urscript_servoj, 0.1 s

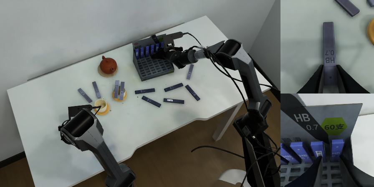R joints 34 126 -75 74 -29 -56, 534 -166 77, 81 -12 -57, -15 -99 -1, 26. L joints 33 112 -38 69 -29 -35, 370 353 12, 61 -22 -76, -34 -94 0, 17. Camera -250 365 1123, 48 -25 -84, -46 -89 0
servoj([0.5983, 2.1923, -1.3159, 1.2910, -0.5111, -0.9725]) # right
rq_move(188) # right
servoj([0.5706, 1.9578, -0.6674, 1.2021, -0.5124, -0.6082]) # left
rq_move(211) # left

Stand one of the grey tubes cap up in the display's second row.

servoj([0.5982, 2.1893, -1.3206, 1.2870, -0.5163, -0.9681]) # right
rq_move(191) # right
servoj([0.5713, 1.9578, -0.6681, 1.2068, -0.5124, -0.6118]) # left
rq_move(231) # left
